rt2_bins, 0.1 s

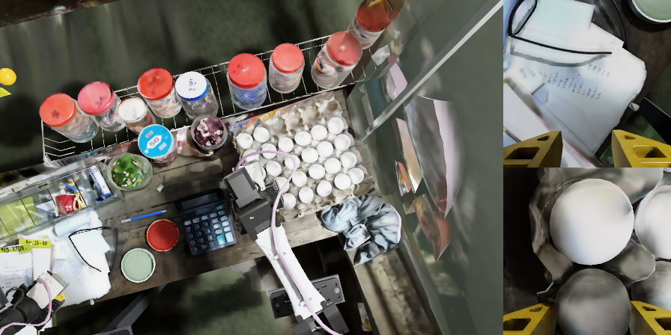R 324 -259 148, 19 -19 -96, 11 -97 21, 43. L 210 320 168, 15 -22 -96, -82 -57 1, 30. Camera 350 -231 1235, 4 -1 -100, -24 -97 0

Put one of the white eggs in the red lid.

0 128 128 131 127 128 128 148 128 128 128 128 128 128 173
